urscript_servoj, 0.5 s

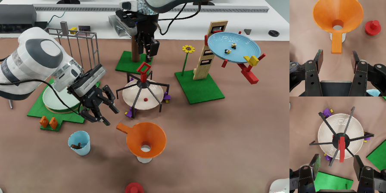R joints 19 26 34 -85 -13 107 -63, 455 -21 279, -3 2 -100, 87 49 -2, 56. L joints -24 -5 -22 -146 -70 133 127, 237 99 178, -33 -63 -70, -89 46 1, 50. Camera -134 6 728, 65 -4 -76, -2 -100 3
servoj([0.3402, 0.4530, 0.5934, -1.4804, -0.2186, 1.8686, -1.0949]) # right
rq_move(87) # right
servoj([-0.4270, -0.0805, -0.3874, -2.5500, -1.2282, 2.3199, 2.2129]) # left
rq_move(105) # left

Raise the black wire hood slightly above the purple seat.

servoj([0.3657, 0.4793, 0.5728, -1.4704, -0.2697, 1.8866, -1.0624]) # right
rq_move(88) # right
servoj([-0.4307, -0.0749, -0.3851, -2.5454, -1.2287, 2.3202, 2.2135]) # left
rq_move(106) # left
